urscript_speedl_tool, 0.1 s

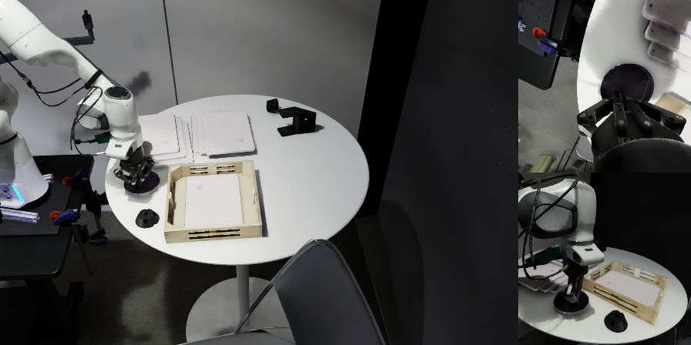R -395 984 1097, 0 100 0, 84 0 54, 7. Camera 1006, 0 65 76, 100 0 0

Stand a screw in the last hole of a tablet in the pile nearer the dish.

speedl(in_tool([0.000, 0.000, 0.000, 0.00, 0.00, 0.00]), a=5)
rq_move(235)
